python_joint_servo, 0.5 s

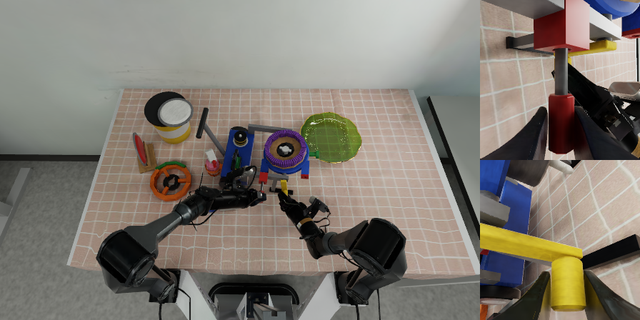R joints 51 100 -14 28 -59 52, 281 -101 57, 83 37 -42, -10 -64 -76, 24. L joints -34 89 -44 -91 29 41, 253 -12 121, 23 -76 -60, -10 -63 77, 18. Camera -42 36 947, 47 2 -88, 1 -100 -2
right.servo_j([0.887, 1.746, -0.250, 0.484, -1.024, 0.904])
right.gripper.move(0.024)
left.servo_j([-0.585, 1.553, -0.768, -1.588, 0.510, 0.718])
left.gripper.move(0.018)

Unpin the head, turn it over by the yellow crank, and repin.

right.servo_j([0.919, 1.775, -0.286, 0.520, -1.027, 0.904])
right.gripper.move(0.000)
left.gripper.move(0.000)
